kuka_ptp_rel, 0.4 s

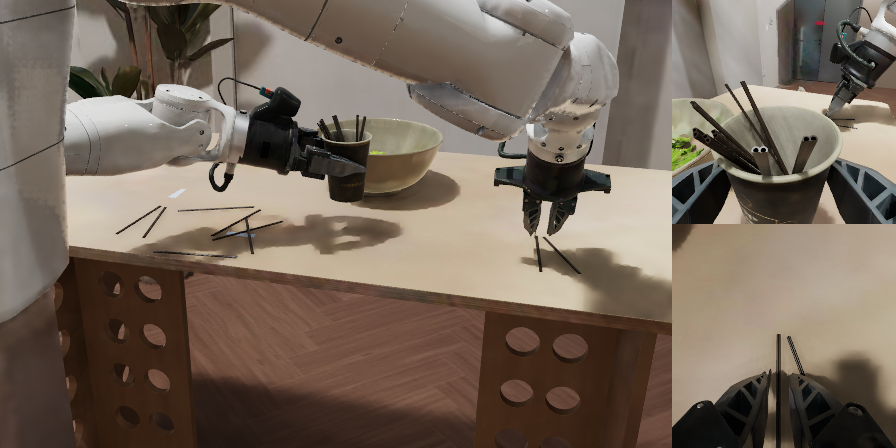R joints -52 -32 47 -58 51 46 20, 527 -477 27, 47 5 -88, 12 -99 0, 15. L joints 67 -96 -61 -64 3 9 -35, 512 -198 104, 44 -86 -25, -89 -46 0, 63. Camera -513 -510 450, 88 29 -38, 31 -95 0

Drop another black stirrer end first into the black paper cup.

R: PTP_REL {A1 -0.07, A2 -1.69, A3 -0.85, A4 2.60, A5 -0.77, A6 -2.01, A7 0.31}
R: GRIP(15.9)
L: GRIP(55.7)
